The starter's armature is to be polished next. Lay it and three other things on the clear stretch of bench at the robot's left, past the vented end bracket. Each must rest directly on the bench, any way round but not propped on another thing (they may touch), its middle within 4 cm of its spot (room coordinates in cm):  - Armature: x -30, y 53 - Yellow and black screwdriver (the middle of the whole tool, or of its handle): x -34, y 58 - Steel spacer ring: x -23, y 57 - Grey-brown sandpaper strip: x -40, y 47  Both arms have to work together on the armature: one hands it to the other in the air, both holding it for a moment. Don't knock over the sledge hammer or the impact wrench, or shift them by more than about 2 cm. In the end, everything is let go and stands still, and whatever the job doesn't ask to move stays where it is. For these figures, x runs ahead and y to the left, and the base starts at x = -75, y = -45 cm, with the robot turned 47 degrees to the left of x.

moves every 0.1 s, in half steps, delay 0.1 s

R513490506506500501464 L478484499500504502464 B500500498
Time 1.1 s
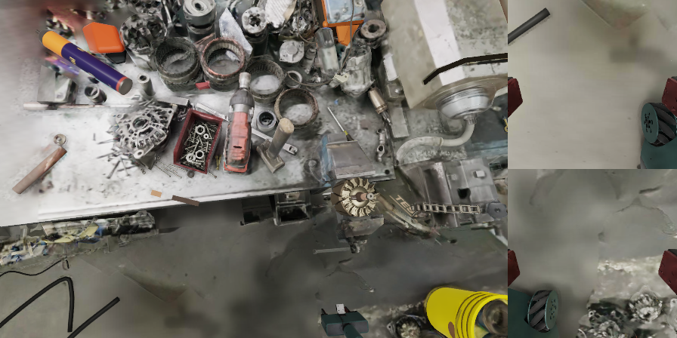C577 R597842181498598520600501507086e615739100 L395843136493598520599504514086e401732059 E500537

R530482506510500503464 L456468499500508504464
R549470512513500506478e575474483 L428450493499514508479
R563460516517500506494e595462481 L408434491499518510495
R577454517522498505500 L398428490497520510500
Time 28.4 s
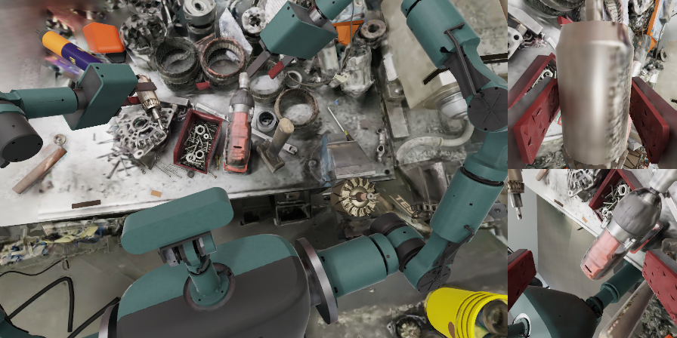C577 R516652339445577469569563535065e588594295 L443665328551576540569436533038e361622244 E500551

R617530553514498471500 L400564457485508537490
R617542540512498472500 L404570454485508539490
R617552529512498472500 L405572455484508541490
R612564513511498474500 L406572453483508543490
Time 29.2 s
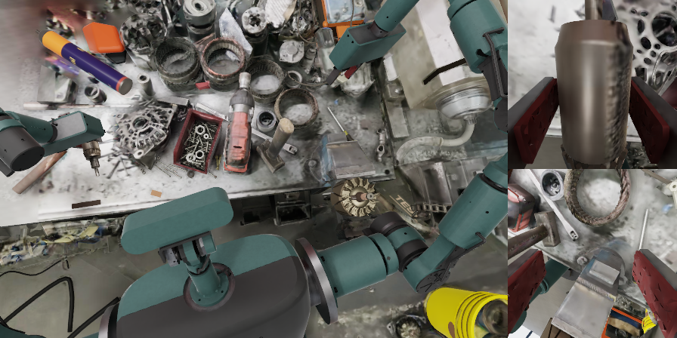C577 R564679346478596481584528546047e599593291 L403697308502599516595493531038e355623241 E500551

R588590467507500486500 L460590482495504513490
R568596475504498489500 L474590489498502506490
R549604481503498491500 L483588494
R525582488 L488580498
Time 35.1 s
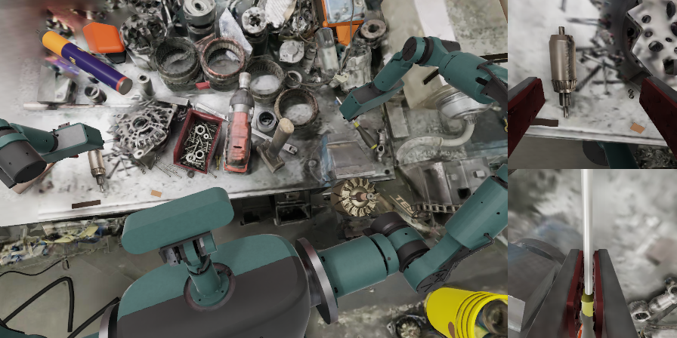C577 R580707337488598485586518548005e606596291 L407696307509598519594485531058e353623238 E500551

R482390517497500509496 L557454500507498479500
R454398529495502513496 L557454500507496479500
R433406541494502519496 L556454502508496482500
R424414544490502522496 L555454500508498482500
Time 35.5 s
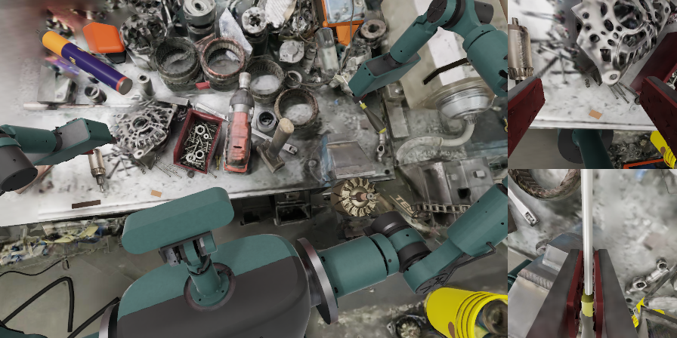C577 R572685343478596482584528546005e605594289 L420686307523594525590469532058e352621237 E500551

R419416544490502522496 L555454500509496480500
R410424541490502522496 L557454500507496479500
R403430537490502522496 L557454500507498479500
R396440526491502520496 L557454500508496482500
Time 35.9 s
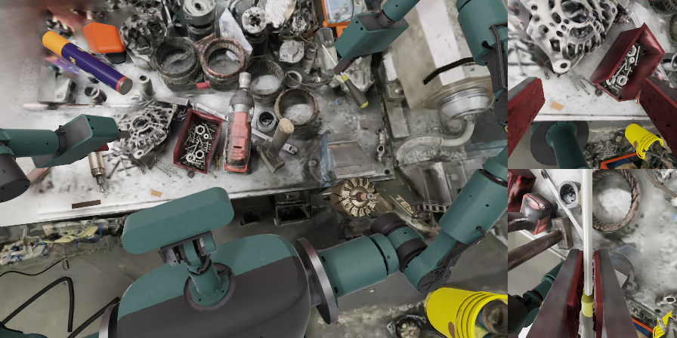C577 R552667352461589476579546541005e597597298 L432676307537587532583454532058e353619235 E500551

R388448519492502518496 L557454500508496482500
R381462508492500516496 L557454500509498480500
R377472501495500515496 L557452500509498480500
R375480495495500513496 L555454500506496481500
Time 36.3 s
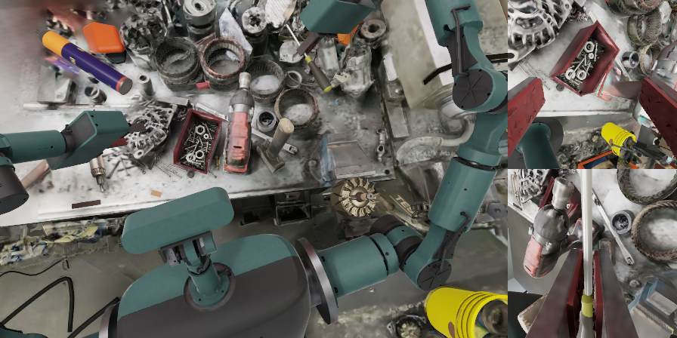C577 R527658354450582471573558537005e586602305 L445665308548579538574440531058e354617235 E500551

R374486491494500513496 L557454500506496481500
R377488482493502515496 L557454500508498482500
R377488475494502517496 L555454500508498482500
R380492461492500518496 L552456501508496482500
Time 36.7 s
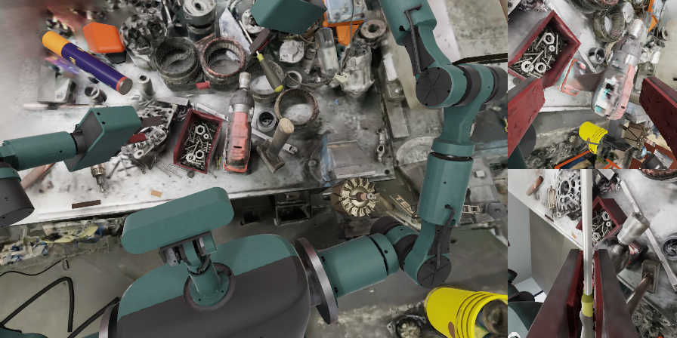C577 R500655351440574469566567534005e575604307 L457655308558569543563428529058e356615234 E500550

R385496448491502520496 L551458500508496482500
R395498441491502520496 L544464500505498485500
R406500436491502520496 L535470502504498489500
R431500449493502514496 L525480500505498491500
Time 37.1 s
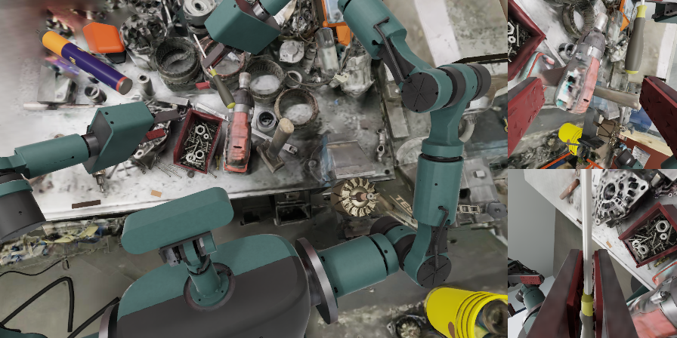C577 R476655339429561465555579527005e570603305 L467647308565559548553420527058e359612234 E500550

R453500463496502511496 L517484499504500495500
R479500482498500506496 L509494499
R495500496
hold
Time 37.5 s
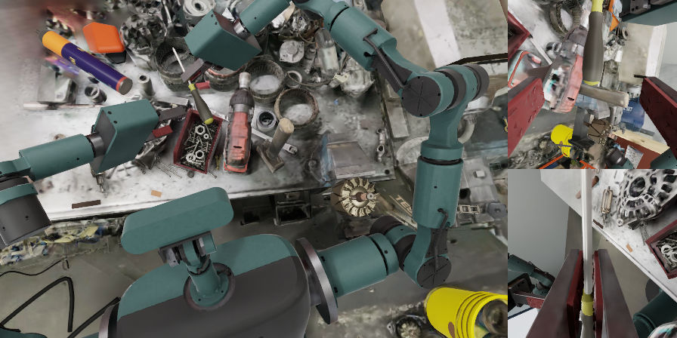C577 R470654334426558464551582526005e569601304 L469645308566557549551418526058e360611234 E500550

hold
hold
L510510514502504501500
L522520529502508501500
L530530536502510501500
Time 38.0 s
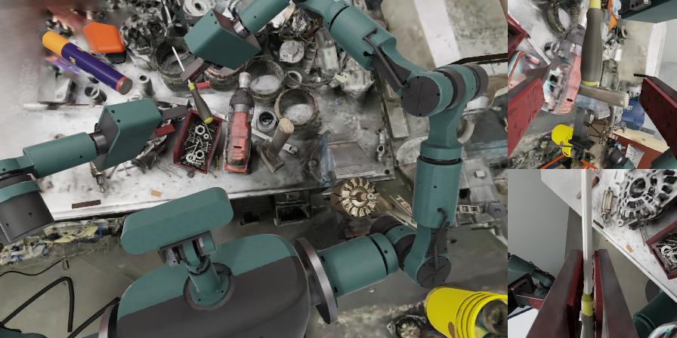C577 R470654334426558464551582526005e569601304 L471647311567557548552418524058e362613237 E500550

L533534539504510501500
L532532530502506501500
L530528523500504500500
L528524518
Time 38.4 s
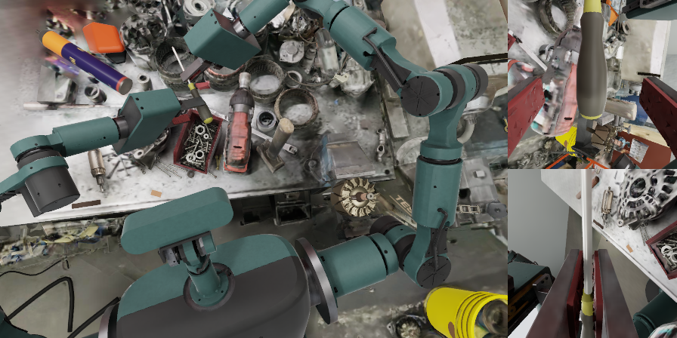C577 R470654334426558464551582526005e569601304 L478653317569556545554418519058e367618244 E500550

L524520517
L513512506500500500460
L504502501500500500460
L500500500500500500460
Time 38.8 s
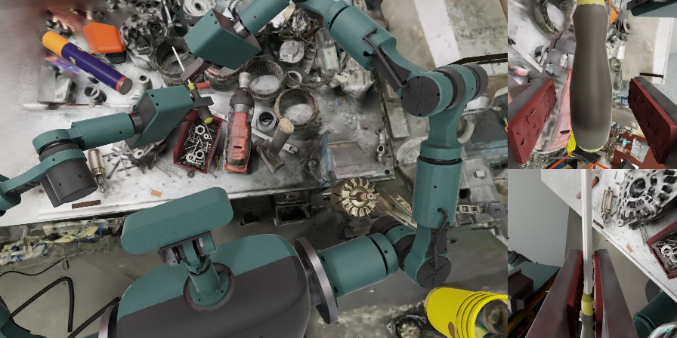C577 R470654334426558464551582526005e569601304 L481656319569556545554418519025e370619247 E500550

L500500500500500500475
L500500500500500500476
L500500500500500500476
L500500500500500500476
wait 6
R500500500500500500540
R502500501500500500540
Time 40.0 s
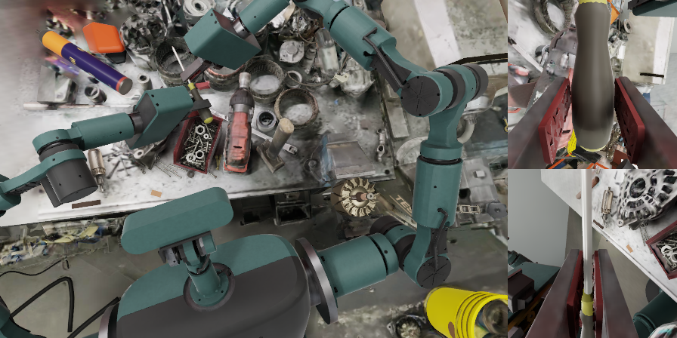C577 R470654334426558464551582526017e569601304 L481656319569556545554418519024e370619247 E500550

R502500501500500500528
R500500500500500500509
hold
hold
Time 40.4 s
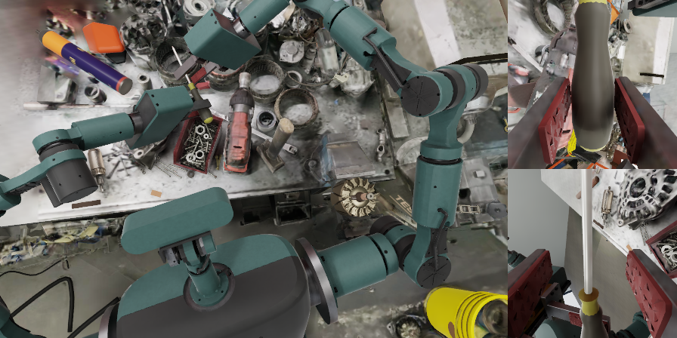C577 R470654334426558464551582526044e570601304 L481656319569556545554418519024e370619247 E500550

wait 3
R518486508
R538470517
R565464527503498497500 L473500497498500506490
R584464531506496496500 L449502493497500509490
R603490525512492489500 L417508488494502513490
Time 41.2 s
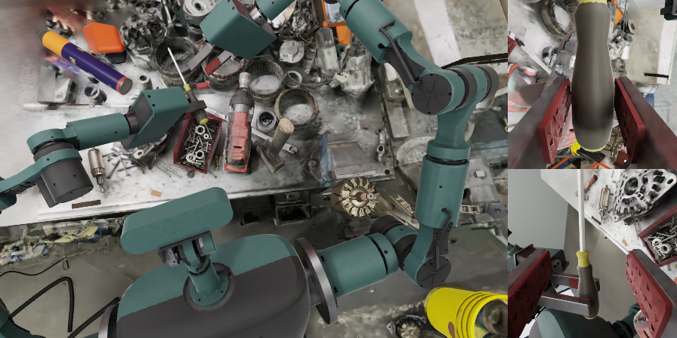C577 R483648339428559463552581528044e575600304 L475656319567559544557420520024e366620245 E500550

R619514518517486481500 L391516484492502518490
R622520514520484479500 L383528477488502523490
R622522514520484479500 L381534472487502525490
R624522515520484479500 L387546465486502529490
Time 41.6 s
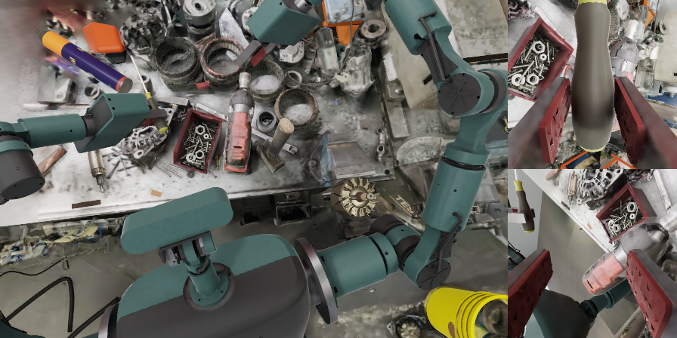C577 R509652342443574465559567546044e583598301 L451662314557573537570433525024e356622241 E500550

R621524516520484477500 L392554465485502531490
R615534527523482476500 L395560462485504531490
R610544536526480475500 L397562460485504533490
R587562555526480473500 L395562460485502533490
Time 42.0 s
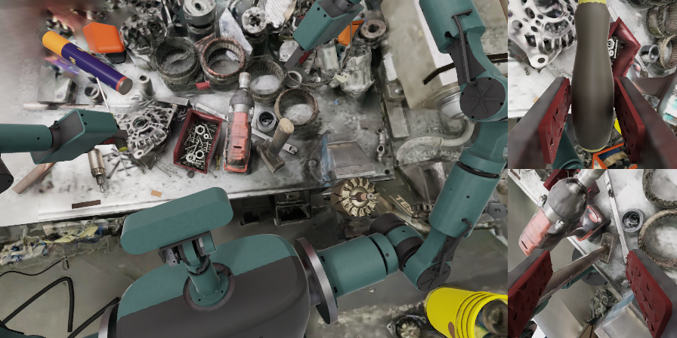C577 R535659348462589473561546565044e587597300 L428676305537589526585456529024e350623236 E500550

R564576571527478471500 L395562460485502533490
R534586579524478472500 L395562460485504533490
R512590584524480474500 L395562460485504533490
R501592585523482476500 L405568463485502531490
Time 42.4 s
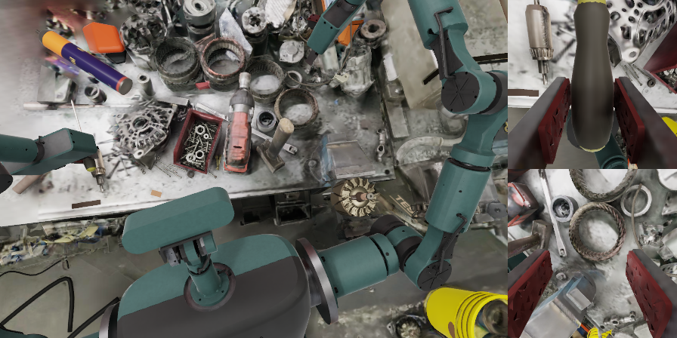C577 R544677365484598487556519581044e581602305 L405689297514598514594482530024e346625233 E500550

R495592583521482475500 L414572467487502527490
R495600564515486482500 L435580474492502518490
R496602543510490489500 L453588484494502511490
R499580521506496494500 L472590490496502505490
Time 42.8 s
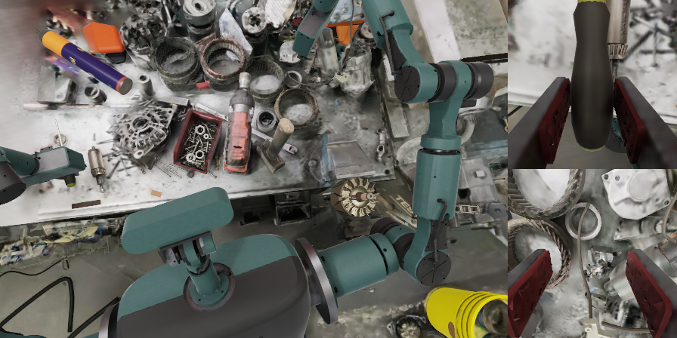C577 R543698380499600499548501588044e572611312 L390707291499600507596499529024e342629232 E500550

R499556504 L484588497
R499528502 L489582496
R500506500 L489574496
L494552498
